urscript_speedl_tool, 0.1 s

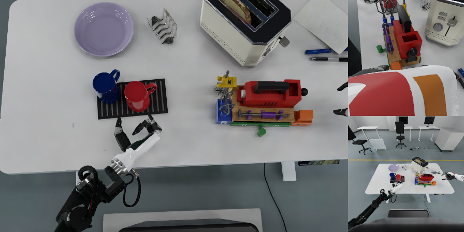R 442 910 293, -77 59 23, 28 0 96, 56, tips -52 96 198, -57 169 213, -55 106 159, -75 108 152, -96 111 146. L -112 1000 267, -24 49 84, 97 14 20, 79, tips 32 88 188, 35 195 196, 42 129 142, 58 138 132, 77 146 123. Camera 1075, 0 97 26, 100 0 0

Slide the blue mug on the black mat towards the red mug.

speedl(in_tool([0.000, 0.000, 0.000, 0.00, 0.00, 0.00]), a=5) # right
rq_move(98) # right
set_thumb([0.000, 0.000, 0.000]) # right
set_index([0.000, 0.000, 0.000]) # right
set_middle([0.000, 0.000, 0.000]) # right
set_ring([0.000, 0.000, 0.000]) # right
set_little([0.000, 0.000, 0.000]) # right
speedl(in_tool([0.010, -0.033, -0.026, 0.36, 0.21, 0.64]), a=5) # left
rq_move(43) # left
set_thumb([0.000, 0.000, 0.000]) # left
set_index([0.000, 0.000, 0.000]) # left
set_middle([0.000, 0.000, 0.000]) # left
set_ring([0.000, 0.000, 0.000]) # left
set_little([0.000, 0.000, 0.000]) # left
